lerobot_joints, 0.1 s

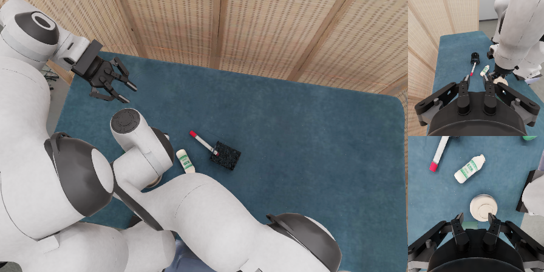R joints 69 30 -5 -105 11 134 93, 264 336 114, -9 3 -100, -98 -16 8, 64. L joints 30 8 10 -114 -32 81 101, 408 409 298, -12 -76 -64, -99 16 0, 35. Camera 159 97 1021, 25 8 -96, 30 -96 0
{"right_j1.pos": 68.8, "right_j2.pos": 30.0, "right_j3.pos": -4.8, "right_j4.pos": -105.1, "right_j5.pos": 10.8, "right_j6.pos": 133.8, "right_j7.pos": 93.1, "right_grip.pos": 75, "left_j1.pos": 30.1, "left_j2.pos": 8.3, "left_j3.pos": 9.6, "left_j4.pos": -113.9, "left_j5.pos": -31.7, "left_j6.pos": 80.8, "left_j7.pos": 101.5, "left_grip.pos": 41}

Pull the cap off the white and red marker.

{"right_j1.pos": 67.9, "right_j2.pos": 27.5, "right_j3.pos": -7.1, "right_j4.pos": -109.5, "right_j5.pos": 11.1, "right_j6.pos": 135.5, "right_j7.pos": 95.8, "right_grip.pos": 75, "left_j1.pos": 30.0, "left_j2.pos": 8.5, "left_j3.pos": 9.6, "left_j4.pos": -113.8, "left_j5.pos": -31.8, "left_j6.pos": 81.1, "left_j7.pos": 101.5, "left_grip.pos": 41}
